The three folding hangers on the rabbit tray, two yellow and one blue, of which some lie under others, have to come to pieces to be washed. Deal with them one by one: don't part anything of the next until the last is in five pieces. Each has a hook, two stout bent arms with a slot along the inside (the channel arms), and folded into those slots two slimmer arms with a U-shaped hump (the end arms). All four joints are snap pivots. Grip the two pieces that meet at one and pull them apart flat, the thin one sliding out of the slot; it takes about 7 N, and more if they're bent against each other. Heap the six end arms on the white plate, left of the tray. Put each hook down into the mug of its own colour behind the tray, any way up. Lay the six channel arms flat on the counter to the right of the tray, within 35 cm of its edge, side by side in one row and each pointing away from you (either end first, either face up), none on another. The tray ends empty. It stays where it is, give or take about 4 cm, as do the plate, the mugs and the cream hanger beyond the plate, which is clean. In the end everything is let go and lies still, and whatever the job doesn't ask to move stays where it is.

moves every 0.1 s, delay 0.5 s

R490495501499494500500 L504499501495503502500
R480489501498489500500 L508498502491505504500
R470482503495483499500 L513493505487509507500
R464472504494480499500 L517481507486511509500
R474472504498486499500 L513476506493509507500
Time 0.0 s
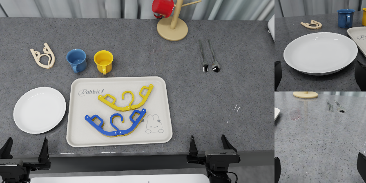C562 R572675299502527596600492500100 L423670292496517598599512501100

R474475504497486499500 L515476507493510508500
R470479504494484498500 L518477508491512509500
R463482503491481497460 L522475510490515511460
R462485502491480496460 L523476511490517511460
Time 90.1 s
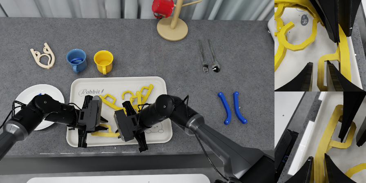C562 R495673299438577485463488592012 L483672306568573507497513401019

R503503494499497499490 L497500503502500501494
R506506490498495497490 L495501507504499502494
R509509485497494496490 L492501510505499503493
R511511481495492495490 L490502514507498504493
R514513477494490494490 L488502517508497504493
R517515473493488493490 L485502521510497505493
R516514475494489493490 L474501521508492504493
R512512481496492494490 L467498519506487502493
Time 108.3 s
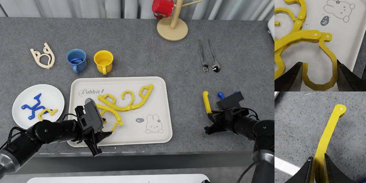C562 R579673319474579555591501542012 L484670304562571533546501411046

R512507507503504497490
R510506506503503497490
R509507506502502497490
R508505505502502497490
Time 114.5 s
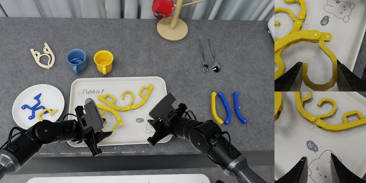C562 R523667312453575546568498573029 L484670304562571533546501411046

R467485510507499506500
R469486510506499506500
R469486510506499506500
R478485510507499506500
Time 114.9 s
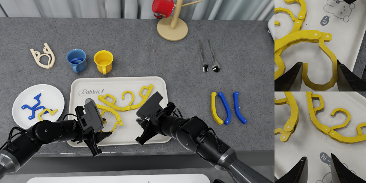C562 R513666311451576543566500575029 L484670304562571533546501411046

R481487511507499505500
R482489511507499505500
R482489511506499504500
R483488511506499505500
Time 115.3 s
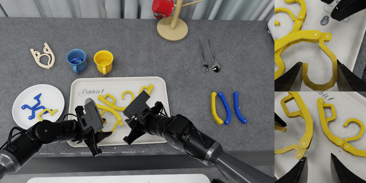C562 R503666311449575541565502576029 L484670304562571533546501411046

R485488511507499505500
R486489511507499504500
R486489511507499504500
R487488511507499504500
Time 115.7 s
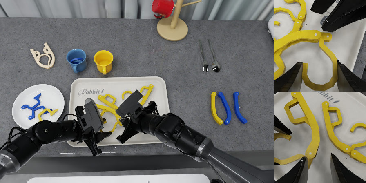C562 R499667312449576541565503576029 L484670304562571533546501411046

R489486510507499505500
R491485509507498505500
R492485508507498505500
R493485507507498505500
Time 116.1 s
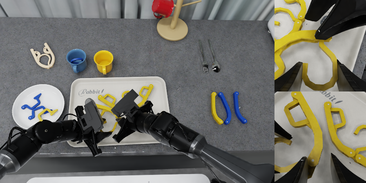C562 R496669313450577540565503576029 L484670304562571533546501411046

R493485507507499505500
R493484507507499505500
R494486506506499504500
R496489505505499503500
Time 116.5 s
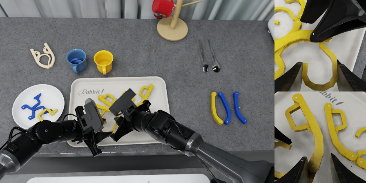C562 R495670314450577540565503576029 L484671304562572533546501411046

R498491503503500502500
R499494501
R500496500
hold
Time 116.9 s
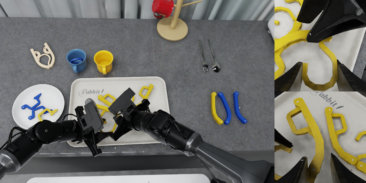C562 R494669315449576541564502577029 L484671304562572533546501411046

hold
hold
hold
R496505503
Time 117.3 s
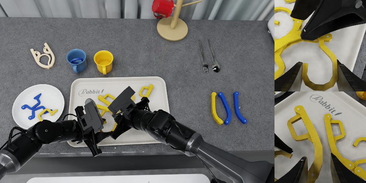C562 R493667316447573543564501577029 L484671304562572533546501411046

R493510506498500498500
R491513508498500497500
R491516507497500497500
R493516506497500497500
R493515505497500497500
R496511504
R498507502
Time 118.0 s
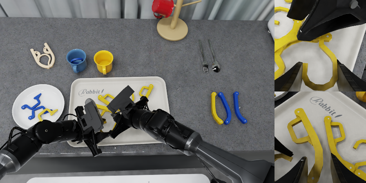C562 R492667317447573543564501577029 L484671304562572533546501411046

R500505500
R500504500
R500504500499500499471
R501504500499500499471
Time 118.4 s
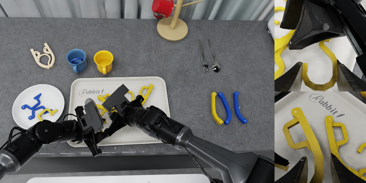C562 R489671319449575542564501577029 L484671304562572533546501411046

R501503499499500499486
R501503499499500499489
R500502499500500499489
R501502499500500499489
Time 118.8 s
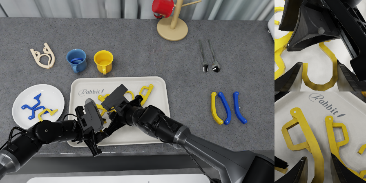C562 R489671319449576541564501577022 L484671304562572533546501411046

R505504502 L499502498
R508505504500500497490 L498505495499501501490
R510506505500500496490 L497507493498502502490
R514507507501500495490 L496508491497502502490
R513506506501501495490 L497508492497502502490
R516507508501501494490 L496509490497502502490
R518508509501501494490 L495511489496503503490
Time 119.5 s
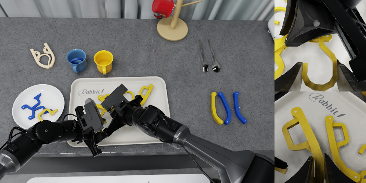C562 R489671319450576541564501577012 L484671304562572533546501411046

R519508510501501493490 L495512488496503503490
R522509511501501493490 L494513487496503503490
R524509512501502492490 L494515486496504503490
R524510513501502492490 L493515485496504503490
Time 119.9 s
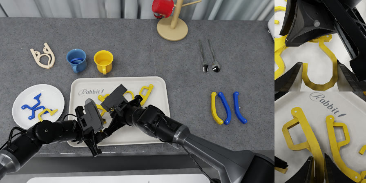C562 R489672319449576541563501577012 L484671304562572532546501411046

R524510512501502492490 L494515485496504503490
R524509512501502493490 L494515485496504503490
R524509513501502493490 L494515485496504503490
R524509512501502492490 L494514485495504503490
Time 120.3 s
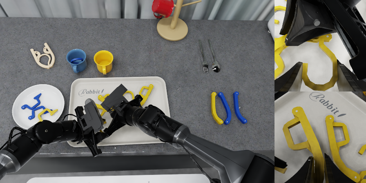C562 R489672319450576541563500578012 L484671304562572532546500411046

R523509512501501492490 L494514485495504503490
R523509512502501492490 L494514485495504503490
R523509512502501492490 L494514485495504503490
R523509512501502493490 L495514485495504503490
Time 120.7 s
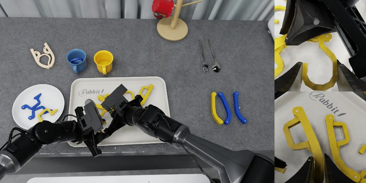C562 R489672319450576541563500578012 L484671304562571533546500411046

R524509513501502493490 L494515485496504503490
R524509513501501493490 L494516484496504503490
R524509513501501493490 L494516484496504502490
R524509513501501493490 L494516484496504502490
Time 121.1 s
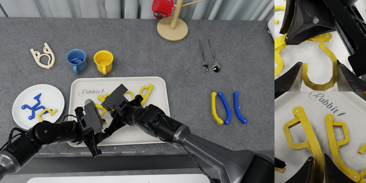C562 R489672319450576540563501578012 L484671304562571533546500411046

R519506510501501495490 L495514486496504502490
R509502503 L497508493497502501490
R505502501 L498505495
R505501501 L498505495
R505501501 L498505496
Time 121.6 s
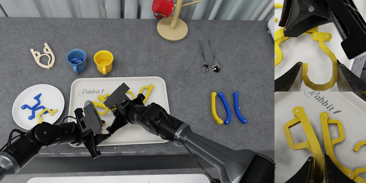C562 R492673322452578541564499577012 L484673302562572531545500411046

R504500501 L499504497
R502499500 L500502498
hold
hold
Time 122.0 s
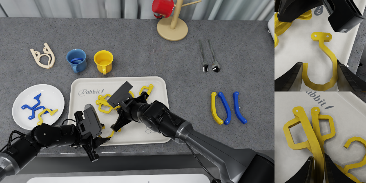C562 R495674323454579541564496577012 L483674300562573529543499410046

hold
hold
hold
hold
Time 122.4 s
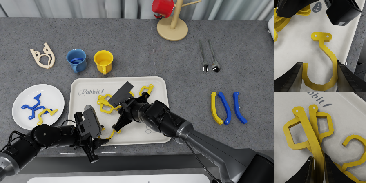C562 R496675323455579541564496577012 L483675299562574528543498410046

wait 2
R504499500500495500490 L499495503504503502490
R508497500499491501490 L499489505508507504490
R511497498499484502490 L498479507512512507490
R511497495498480504490 L497471509516514508490
R508498490498478505490 L494468511518515510490
R505500486497477505490 L492468512519514511490
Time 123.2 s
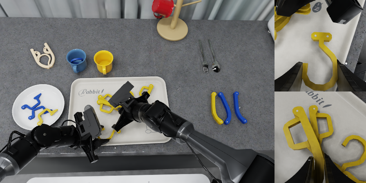C562 R496674324455579542563496577012 L483675299562574528543498410046

R502500482497480505490 L490469516519513513490
R501499479496481505490 L489470519520512513490
R500499481495485505490 L489473524520511514490
R499499483494487504490 L489475528521510514490
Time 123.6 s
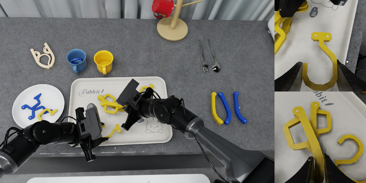C562 R501673324447578533550497587012 L482670300560575527530510405046

R498500486494491504490 L491480534520509515490
R497500487494492504490 L492484537520509515490
R495499489494495504490 L494488540520509516490
R494500489493496504490 L496490541520510516490
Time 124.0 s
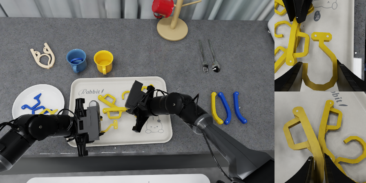C562 R503672321439576521530497595012 L480661304555578530511529405046

R493500489493498504490 L497493541520510516490
R493500490493498504490 L499494539520511516490
R493500490493499504490 L500494537520512517490
R494501491494499503490 L500492536520512517490
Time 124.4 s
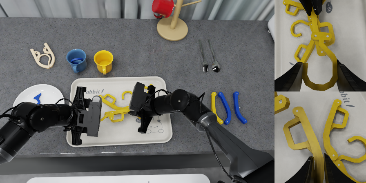C562 R505672320436575516521497598012 L477657312546581538493545411046

R496502495496499502490 L500489534521512517490
R498502497497499501490 L500487532521512517490
R499501498 L499484530521512518490
L498481529521512518490
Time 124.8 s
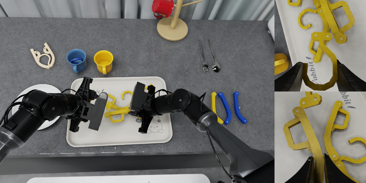C562 R504672319435574515520498598012 L475659321535583543472553420046

L497478528521512519490
L496476526521511519490
L495473526521511520490
L494471527521511520490
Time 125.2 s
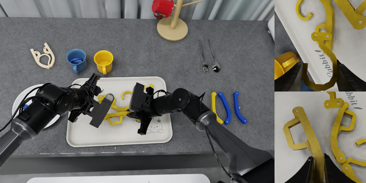C562 R503672318433574511519503598012 L474661328525584548451553431046

L495469528521511520490
L495468529522511521490
L495467531521511521490
L495466532521511522490
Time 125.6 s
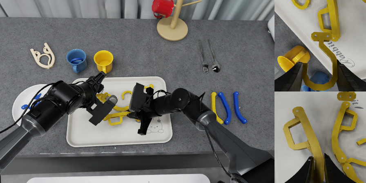C562 R503672317433574510519503598012 L473660334514582556433549445046

L496466532520510521490
L496467530519510520490
L497469526517508517490
L498469522516508515490
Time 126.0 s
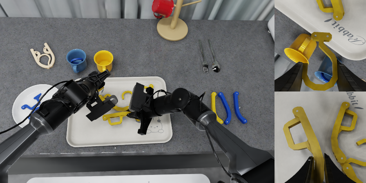C562 R503672317433574510519503598012 L471657340503576564418539458046

L499469519514507513490
L499469518514507512490
L499470516513506510490
L498469515513506510490
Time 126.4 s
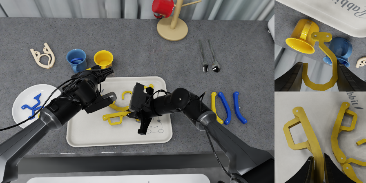C562 R503672317433574510519503598012 L469654347494569572409525468046

L498468515514506511490
L498468514514506511490
L499469512512505508490
L500470509511504506490
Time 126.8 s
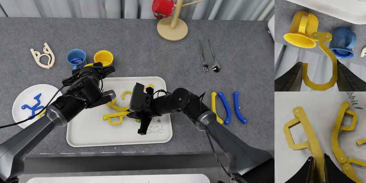C562 R503672317433574510519503598012 L469653351490565575405516473046

L500470508511504504490
L499471507511504504490
L499471507511504504490
L500473506510504503490
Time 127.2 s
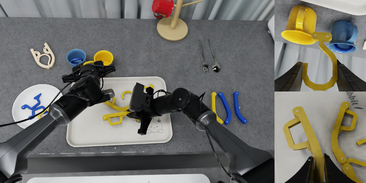C562 R503672317433574510519503598012 L468653353487562577404510476046

L500478505508503502490
L500486504505502502490
L499492502503501501490
L500497501
